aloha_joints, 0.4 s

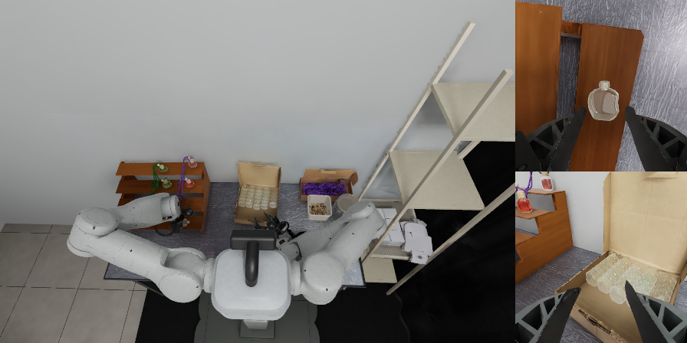R joints -10 -47 -52 -137 58 -23 -73, 323 -12 166, 81 47 -36, 50 -87 -1, 51. L joints -59 -28 99 -118 -39 26 -24, 320 363 102, 18 3 -98, -97 -17 -18, 46. Camera -170 -35 1308, 54 3 -84, 3 -100 -2
[-1.031, -0.496, 1.726, -2.062, -0.688, 0.449, -0.412, 0.56, -0.174, -0.823, -0.909, -2.394, 1.021, -0.405, -1.268, 0.62]

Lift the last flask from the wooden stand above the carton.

[-0.970, -0.484, 1.690, -2.045, -0.681, 0.456, -0.396, 0.57, -0.174, -0.823, -0.909, -2.394, 1.021, -0.405, -1.268, 0.63]
